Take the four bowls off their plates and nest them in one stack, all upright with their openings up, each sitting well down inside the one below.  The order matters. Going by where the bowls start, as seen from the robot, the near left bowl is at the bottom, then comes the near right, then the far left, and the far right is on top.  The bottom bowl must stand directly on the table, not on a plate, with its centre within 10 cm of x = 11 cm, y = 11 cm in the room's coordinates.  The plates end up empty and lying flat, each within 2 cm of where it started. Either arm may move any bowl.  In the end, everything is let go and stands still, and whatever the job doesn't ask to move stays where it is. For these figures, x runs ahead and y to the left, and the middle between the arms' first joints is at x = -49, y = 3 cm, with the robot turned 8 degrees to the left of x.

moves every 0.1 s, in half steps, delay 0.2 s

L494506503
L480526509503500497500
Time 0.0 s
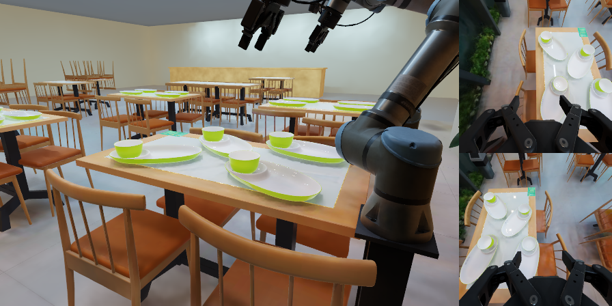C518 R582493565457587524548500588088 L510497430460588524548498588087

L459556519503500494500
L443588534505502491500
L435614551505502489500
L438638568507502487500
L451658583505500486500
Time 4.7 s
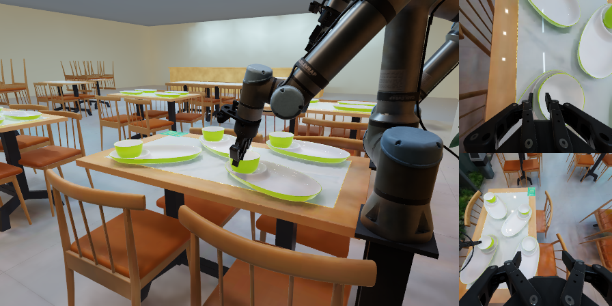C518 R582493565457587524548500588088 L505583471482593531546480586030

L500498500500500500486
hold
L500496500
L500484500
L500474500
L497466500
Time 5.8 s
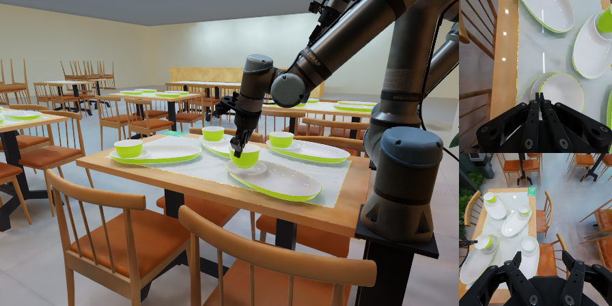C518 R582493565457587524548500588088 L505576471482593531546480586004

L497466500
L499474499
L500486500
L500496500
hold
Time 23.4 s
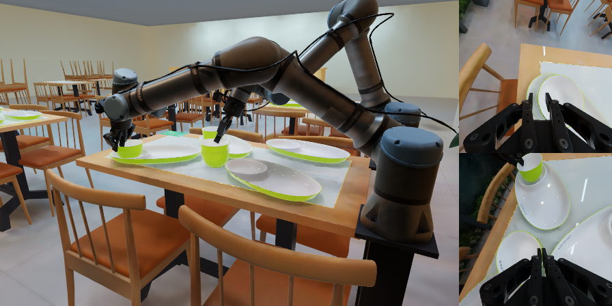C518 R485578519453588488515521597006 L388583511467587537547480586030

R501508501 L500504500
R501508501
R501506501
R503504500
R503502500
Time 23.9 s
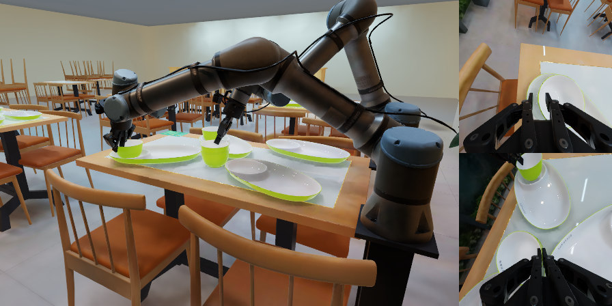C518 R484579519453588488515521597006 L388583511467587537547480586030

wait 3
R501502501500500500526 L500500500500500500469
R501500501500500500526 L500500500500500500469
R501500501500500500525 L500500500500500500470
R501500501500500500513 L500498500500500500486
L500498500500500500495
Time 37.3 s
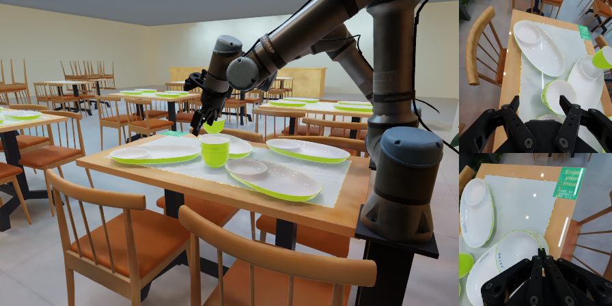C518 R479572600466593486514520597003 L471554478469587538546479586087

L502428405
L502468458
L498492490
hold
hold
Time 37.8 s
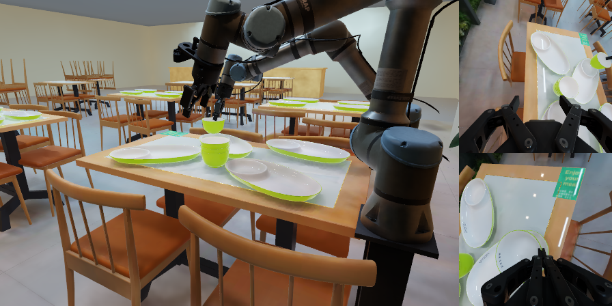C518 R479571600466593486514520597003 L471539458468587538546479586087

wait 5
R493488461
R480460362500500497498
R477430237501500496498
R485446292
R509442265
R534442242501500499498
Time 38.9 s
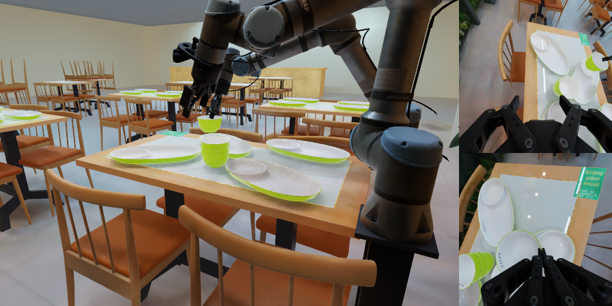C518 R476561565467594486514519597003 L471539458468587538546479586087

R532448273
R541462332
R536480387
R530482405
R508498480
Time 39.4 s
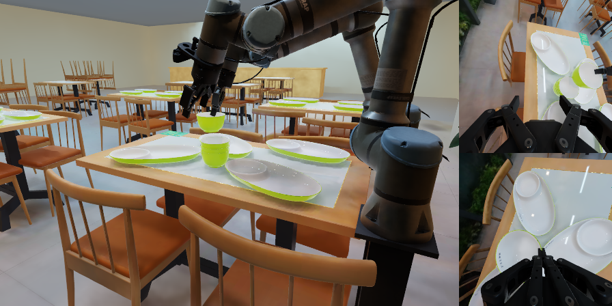C518 R484551521468594487514518597003 L471539458468587538546479586087

R501504499
R501504499
R500504500
R500504500
R501504499
R501504499
R500504500
R501504501
R501504501
R501504499
R501504499
R501504499
R501516501
R501528501
R501534501
R501536501
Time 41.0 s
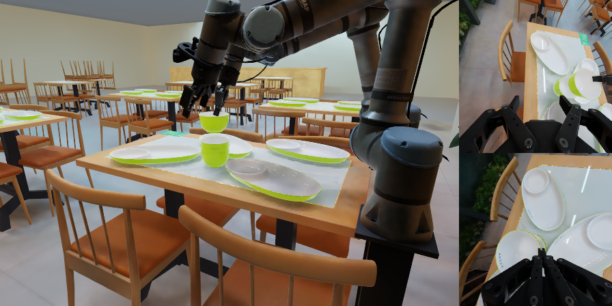C518 R485552519468594487514518597003 L471539458468587538546479586087

R501536501
R501536501
R501532501
R501530501
R501528501
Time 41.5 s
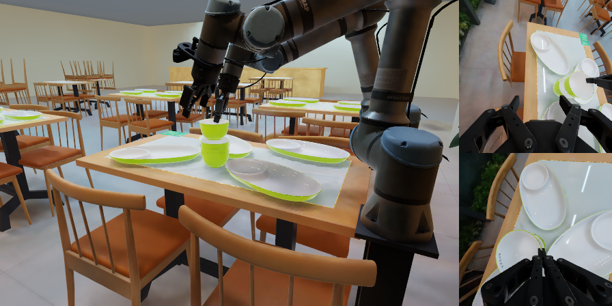C518 R485559519468594487515518597003 L471539458468587538546479586087

R500526500
R500524500
R501524501
R503522500
R501520501
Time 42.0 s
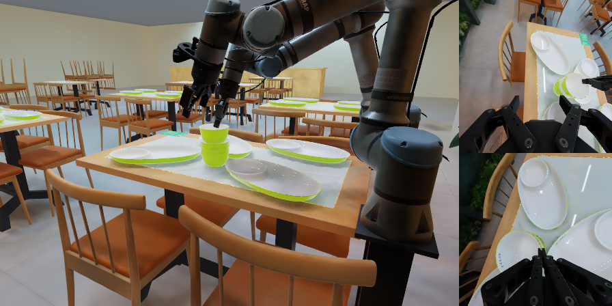C518 R485563519468594487515518597003 L471539458468587538546479586087

R500518500
R500518500
R503516500
R503514500
R503512500
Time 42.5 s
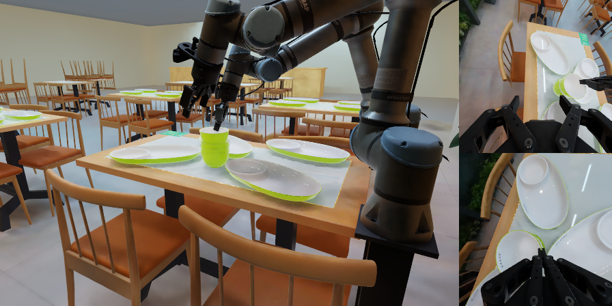C518 R485566519468594487515518597003 L471539458468587538546479586087

R500512500
R500514500
R500514500
R503512500
R503510500
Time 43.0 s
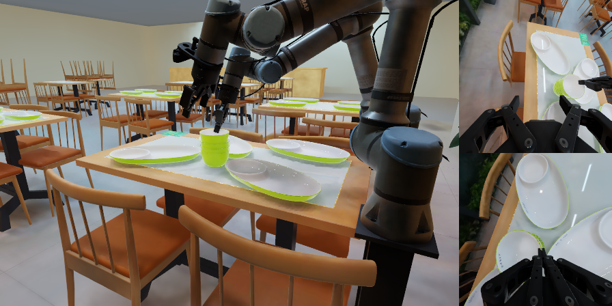C518 R484568519468594487515518597002 L471539458468587538546479586087

R503510500
R500510500
R500512500
R500512500
R500510500
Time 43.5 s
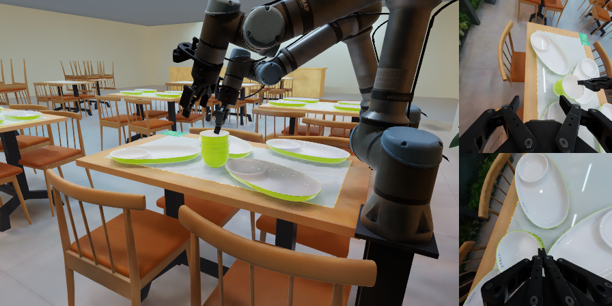C518 R485569519468594487515518597002 L471539458468587538546479586087

R503510500
R503512500
R503512500
R500508500
R500506500
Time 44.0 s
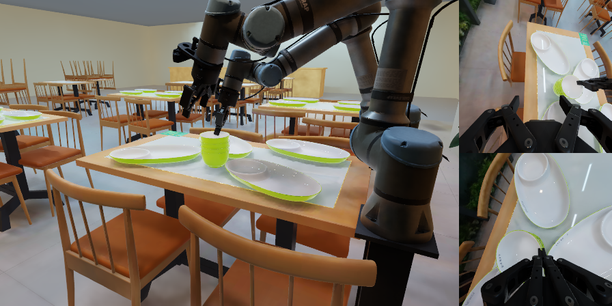C518 R485571519468594487515518597002 L471539458468587538546479586087

R500506500
R500504500
hold
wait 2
R500502500500500500540
R500502500500500500540
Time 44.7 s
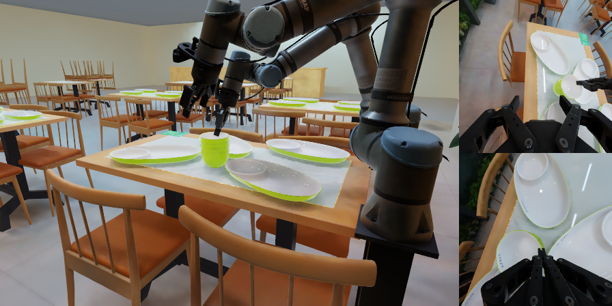C518 R485571519468594487515518597003 L471539458468587538546479586087

R500500500499500501540
R503500500500500500540
R503500500500500500540
R503500500500500500540
R501486499500500500536
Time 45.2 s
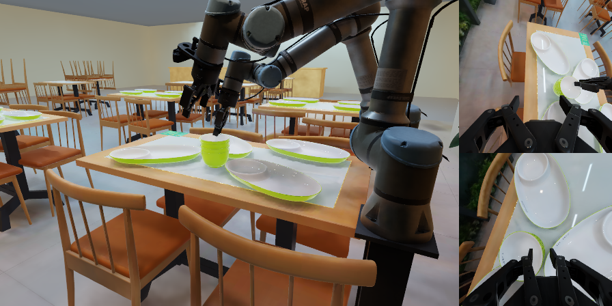C518 R485571519468594487515518597053 L471539458468587538546479586087

R500474500500500500524
R500466500500500500512
R500466500
R500464500
R500466500
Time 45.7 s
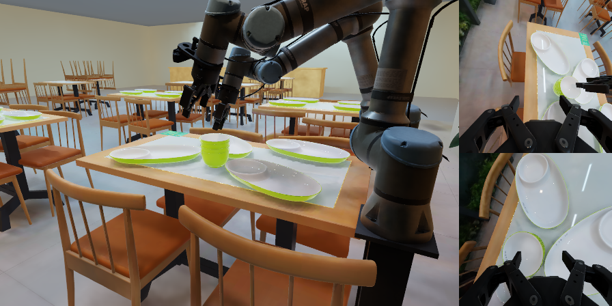C518 R485567519468594487515519597088 L471539458468587538546479586087

R500480500
R501492501
hold
hold
hold
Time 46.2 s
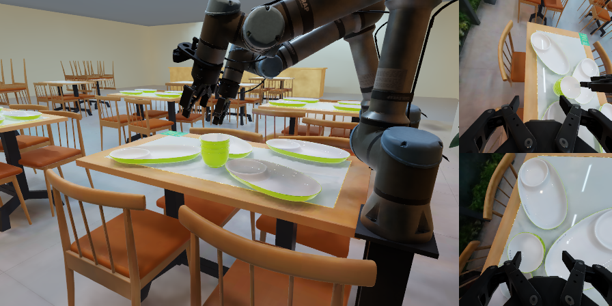C518 R485562519467594487514519597088 L471539458468587538546479586087

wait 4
R530462535
R600384607
R673320663
R633370616
R598420569
R537476522
R529480519
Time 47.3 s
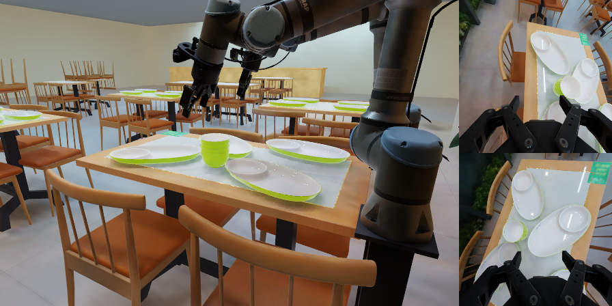C518 R509538541468594487514519597088 L471539458468587538546479586087

hold
hold
hold
hold
hold
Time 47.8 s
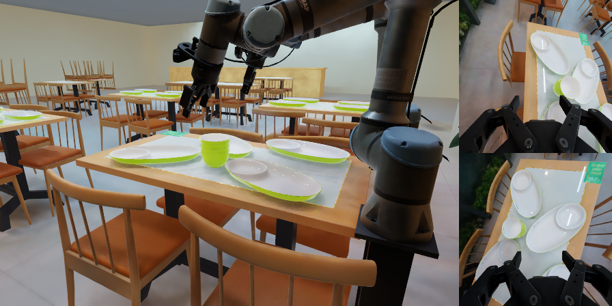C518 R513535544468594487515519597088 L471539458468587538546479586087

hold
hold
hold
hold
hold
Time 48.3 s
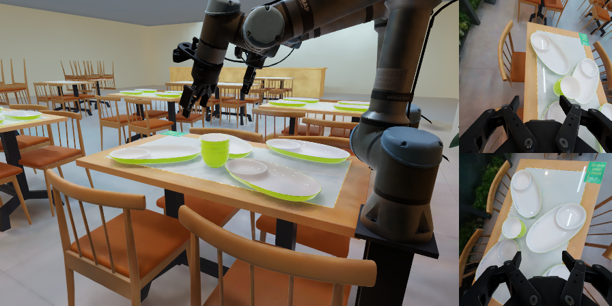C518 R513535544468594487515519597088 L471539458468587538546479586087

hold
hold
hold
hold
hold
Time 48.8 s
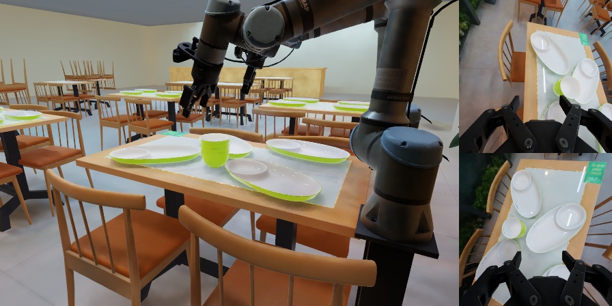C518 R513535544468594487515519597088 L471539458468587538546479586087

done
